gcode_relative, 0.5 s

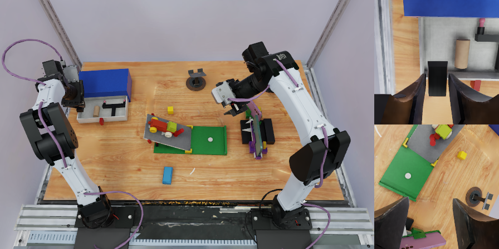R 302 -96 269, -5 71 -70, 80 45 40, 56. L 428 464 101, 50 5 -86, 8 -100 -1, 26. Camera -196 -4 958, 52 2 -85, 1 -100 -2

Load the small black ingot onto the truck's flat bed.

T1 G91 G1 X0.0 Y0.0 Z0.0 A0.0 B0.0 C0.0 S57.3
T2 G91 G1 X0.2 Y0.4 Z-0.5 A0.0 B0.0 C0.0 S0.0
